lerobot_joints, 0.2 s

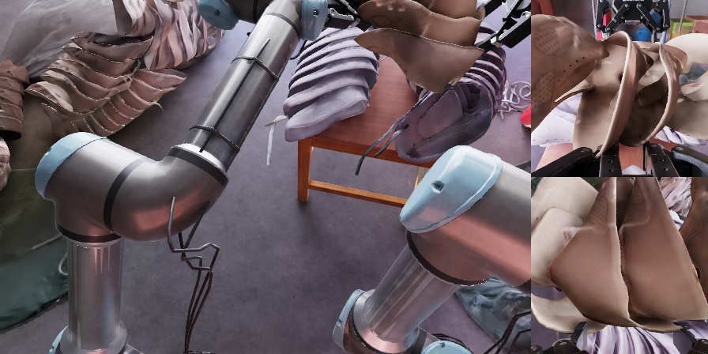R joints 52 -76 58 -60 -64 65, 567 -403 643, 14 45 -88, 96 -29 0, 88. L joints 60 -53 48 -106 -144 -115, 646 -204 626, -24 -81 -54, -96 28 0, 23. Camera 5 -4 1206, 47 3 -88, -6 -100 -7
{"right_j1.pos": 51.6, "right_j2.pos": -76.0, "right_j3.pos": 57.8, "right_j4.pos": -60.4, "right_j5.pos": -64.0, "right_j6.pos": 65.4, "right_grip.pos": 100, "left_j1.pos": 59.9, "left_j2.pos": -52.7, "left_j3.pos": 47.8, "left_j4.pos": -105.8, "left_j5.pos": -144.5, "left_j6.pos": -114.7, "left_grip.pos": 26}

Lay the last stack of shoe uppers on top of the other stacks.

{"right_j1.pos": 51.9, "right_j2.pos": -75.1, "right_j3.pos": 60.7, "right_j4.pos": -64.2, "right_j5.pos": -63.8, "right_j6.pos": 65.5, "right_grip.pos": 100, "left_j1.pos": 59.6, "left_j2.pos": -50.4, "left_j3.pos": 48.2, "left_j4.pos": -108.5, "left_j5.pos": -144.6, "left_j6.pos": -114.8, "left_grip.pos": 25}
